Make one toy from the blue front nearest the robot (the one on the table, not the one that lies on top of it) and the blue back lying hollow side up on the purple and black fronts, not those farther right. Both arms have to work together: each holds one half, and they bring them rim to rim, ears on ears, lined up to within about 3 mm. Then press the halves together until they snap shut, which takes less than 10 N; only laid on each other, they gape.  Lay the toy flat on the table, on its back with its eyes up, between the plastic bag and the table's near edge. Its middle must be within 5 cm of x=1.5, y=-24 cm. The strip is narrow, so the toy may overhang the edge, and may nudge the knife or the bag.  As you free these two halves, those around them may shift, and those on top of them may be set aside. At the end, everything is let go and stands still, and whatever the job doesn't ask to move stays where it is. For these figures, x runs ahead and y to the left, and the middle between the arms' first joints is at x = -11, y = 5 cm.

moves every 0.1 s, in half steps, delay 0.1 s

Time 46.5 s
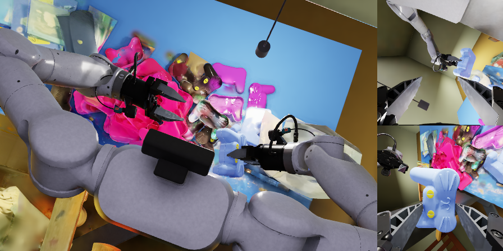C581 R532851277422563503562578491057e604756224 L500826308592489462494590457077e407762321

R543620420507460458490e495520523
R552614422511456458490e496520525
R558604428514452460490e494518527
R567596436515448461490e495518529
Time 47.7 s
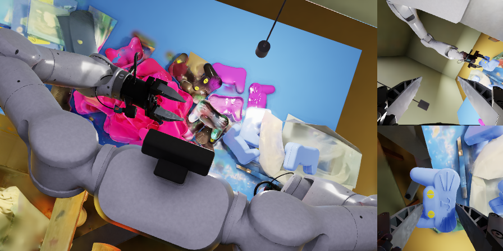C581 R568900247493599492554510584057e601764238 L500826308592489462494590457077e407762321

R521514508511468494490e497504518
R516510505509476495490e498504513
R508506504506486498490e499502509
R501504504502494499490e499502504
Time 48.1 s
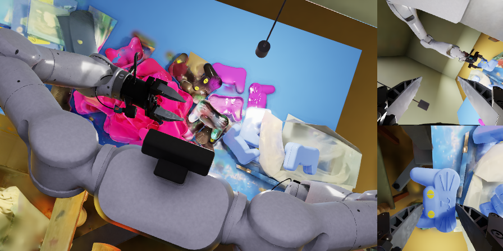C581 R573902248498600498536502593057e601765241 L500826308592489462494590457077e407762321

R499502504
hold
hold
hold
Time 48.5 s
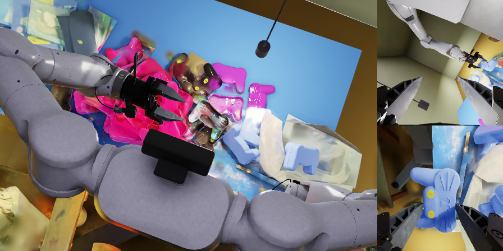C581 R573903248499600499535502594057e600765241 L500826308592489462494590457077e407762321

R499512503
R501524502
R498530501
R497532499
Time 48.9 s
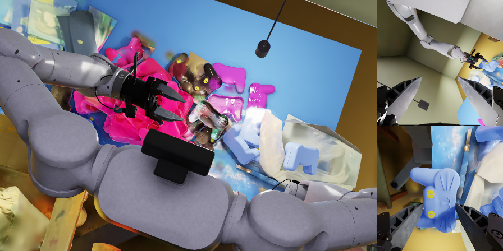C581 R573906248499600499535502594057e599767242 L500826308592489462494590457077e407762321

R496532499
R496530499
R496522501
R498516501
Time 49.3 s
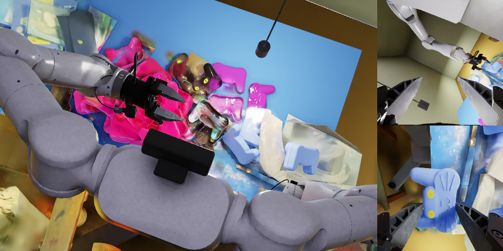C581 R573911248499600499535502594057e596772243 L500826308592489462494590457077e407762321

R499514503
R498512501
R498508501
R498504501501500502514
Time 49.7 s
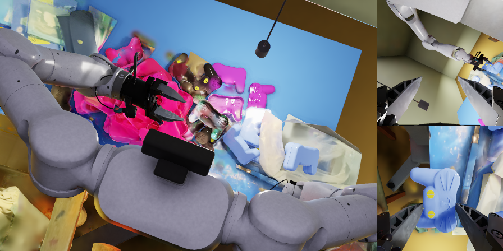C581 R573914248499600499534502594057e595774244 L500826308592489462494590457077e407762321

R499502503501500502514
R500500500500500500512
hold
hold
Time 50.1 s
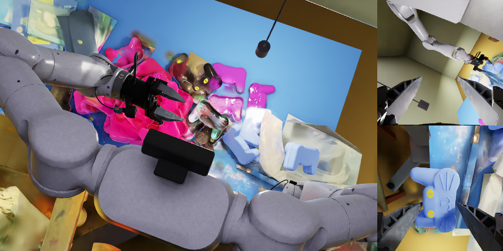C581 R573914248499600499534502594069e594774244 L500826308592489462494590457077e407762321

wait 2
R498488501
R498476501
R504482501
R508480499
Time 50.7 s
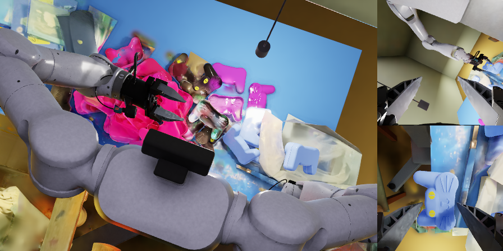C581 R572912249498600499534502594069e596772244 L500826308592489462494590457077e407762321

R506474498
R506468498
R508468497
R507470496
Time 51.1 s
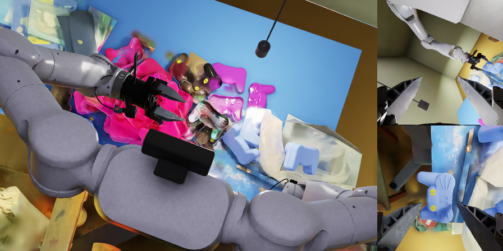C581 R572907249498600499534501594069e598769242 L500826308592489462494590457077e407762321

R507472496
R505470496
R506468498
R506468498
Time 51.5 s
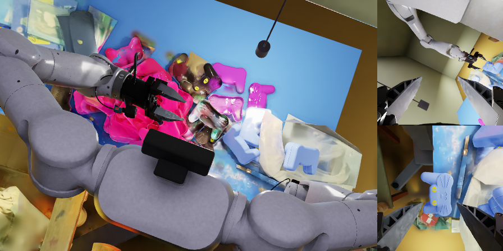C581 R572901249498600499534501594069e601764241 L500826308592489462494590457077e407762321

R506472498
R506484498
R505494496
R505498496
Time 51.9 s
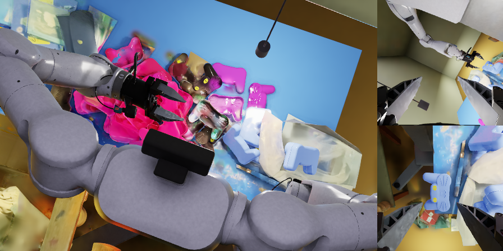C581 R572897249498600499534501594069e603761239 L500826308592489462494590457077e407762321

R503498497
R503500497
R503500495
R503500497
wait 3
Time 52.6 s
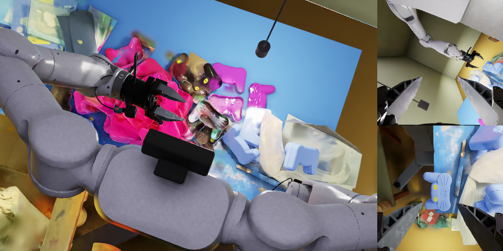C581 R572897248498600499534502594069e603760239 L500826308592489462494590457077e407762321

hold
hold
hold
hold
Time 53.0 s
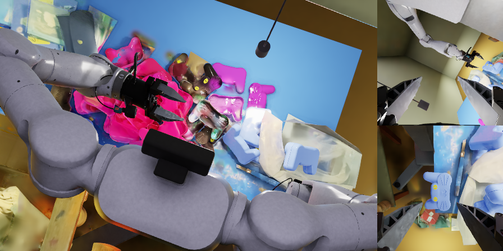C581 R572897248498600499534502594069e603760239 L500826308592489462494590457077e407762321

hold
hold
hold
hold
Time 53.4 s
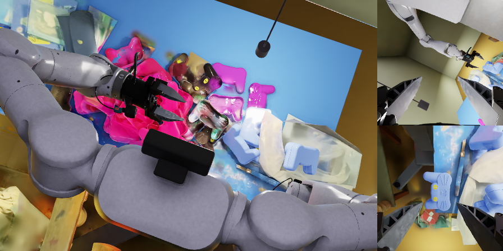C581 R573897248498600499534502594069e603760239 L500826308592489462494590457077e407762321

hold
hold
hold
hold
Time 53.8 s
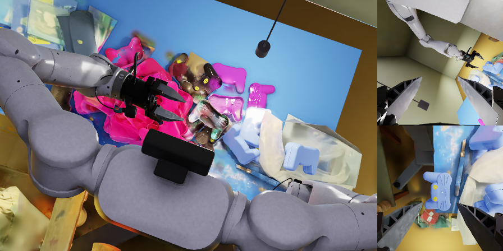C581 R573897248498600499534502594069e603760239 L500826308592489462494590457077e407762321

done
